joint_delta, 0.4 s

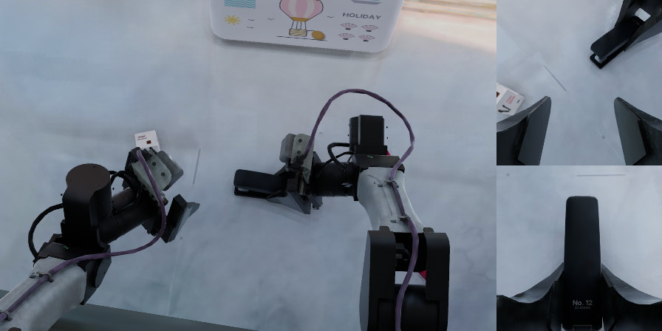R joints 7 139 99 -32 -68 -72, 462 -25 20, -1 94 -35, 100 1 0, 33. L joints -3 90 38 26 33 17, 399 124 108, 73 -59 -36, -64 -77 -4, 70. Camera 47 -45 1033, 41 7 -91, 16 -99 0

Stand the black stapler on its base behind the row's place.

R500500496508502500467 L501498500500497499501
